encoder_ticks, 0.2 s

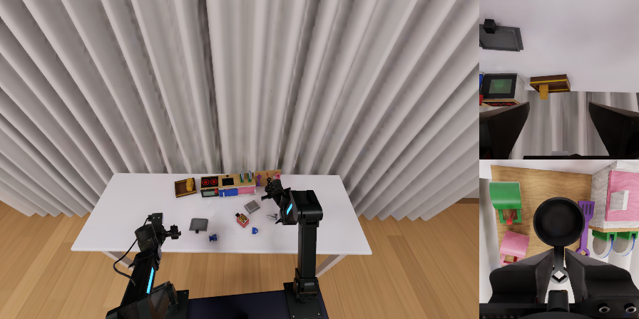R joints -3 131 49 70 -18 -5, 518 -211 109, 94 28 -20, -29 96 -1, 11. L joints 20 59 18 0 15 13, 284 312 154, 77 1 -64, -1 100 0, 68. Camera -112 -5 1016, 68 -4 -73, -6 -100 0
2017,3539,2601,2843,1846,1989,11,2275,2718,2253,2052,2215,2199,68

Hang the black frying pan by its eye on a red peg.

2020,3554,2628,2832,1850,1990,0,2275,2718,2253,2052,2215,2199,69
